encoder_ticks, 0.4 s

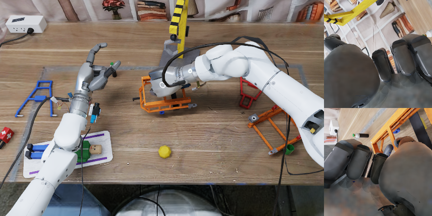R joints -3 -29 -60 -79 -117 48 -24, 604 22 91, 66 5 -75, 12 -99 4, 6, tips -30 -161 222, -27 -173 223, -10 -145 132, 11 -149 125, 27 -153 115. L joints 51 32 24 -77 -24 -24 8, 637 180 199, 48 -86 17, 87 45 -21, 94, tips -43 114 236, -45 224 234, -4 146 139, 19 148 135, 33 153 123. Camera 38 34 879, 52 -1 -86, -2 -100 0
2016,1713,1368,1145,720,2588,1779,6,-30,-161,222,-27,-173,223,-10,-145,132,11,-149,125,27,-153,115,2624,2409,2319,1169,1778,1770,2141,94,-43,114,236,-45,224,234,-4,146,139,19,148,135,33,153,123

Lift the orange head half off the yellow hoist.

1917,1699,1529,1105,984,2672,1987,0,-30,-161,222,-27,-173,223,-10,-145,132,11,-149,125,27,-153,115,2653,2461,2324,1196,2024,1614,2269,94,-43,114,236,-45,224,234,-4,146,139,19,148,135,33,153,123
